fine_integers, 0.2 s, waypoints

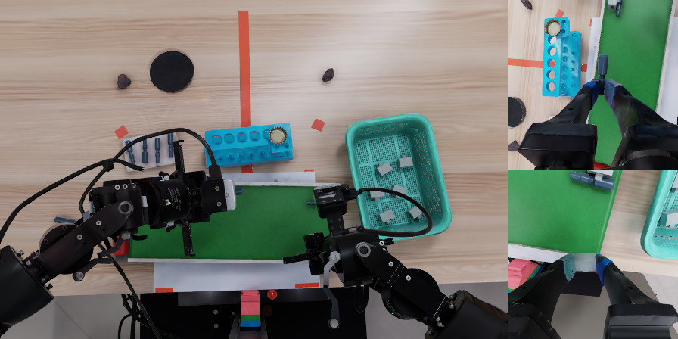R 155 -130 76, 5 1 -100, 15 -99 0, 23. L 244 46 130, 16 -61 -78, -99 -8 -15, 7. Camera 159 3 856, 16 -2 -99, -3 -100 1
15455,-13048,7620,-31255,-2330,-801,2341,24400,4619,13014,19142,-18675,8179,699

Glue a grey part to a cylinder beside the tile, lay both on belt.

15203,-13068,6011,-31264,-2286,-871,1285,24408,4633,13007,19149,-18673,8177,0
